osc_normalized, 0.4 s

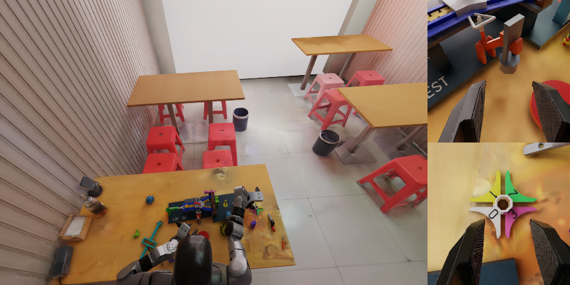R 348 -287 63, -5 -49 -87, -100 9 1, 38. L 248 54 65, 67 -55 -50, -63 -77 0, 41. Camera -74 -67 1085, 67 -2 -74, -6 -100 -3

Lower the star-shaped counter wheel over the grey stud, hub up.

[0.006, -0.042, -0.088, -0.001, -0.006, 0.000, 0.22, 0.000, 0.000, 0.000, 0.000, 0.000, 0.000, 0.01]
